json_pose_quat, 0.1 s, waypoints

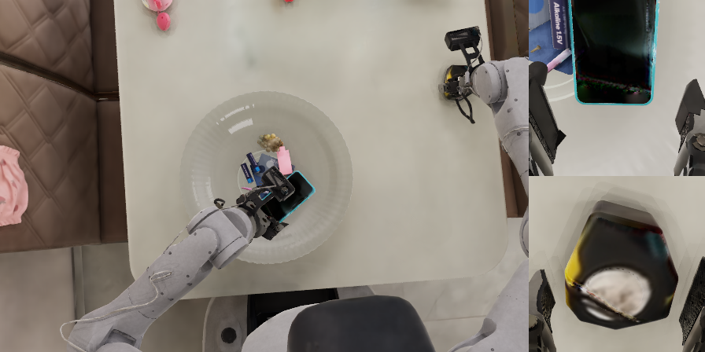R 563 -408 25, 21 1 -98, 14 -99 2, 94. L 298 66 70, 18 -43 -89, -79 -60 13, 82. Camera 291 81 1322, 7 -1 -100, -8 -100 0
{"right": {"position": [0.563, -0.408, 0.025], "rotation": [0.001, 0.992, 0.071, 0.105], "gripper": 0.094}, "left": {"position": [0.298, 0.066, 0.070], "rotation": [0.161, 0.877, -0.416, 0.178], "gripper": 0.082}}

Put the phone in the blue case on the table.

{"right": {"position": [0.562, -0.408, 0.022], "rotation": [0.000, 0.992, 0.072, 0.102], "gripper": 0.095}, "left": {"position": [0.297, 0.066, 0.068], "rotation": [0.155, 0.877, -0.418, 0.178], "gripper": 0.081}}
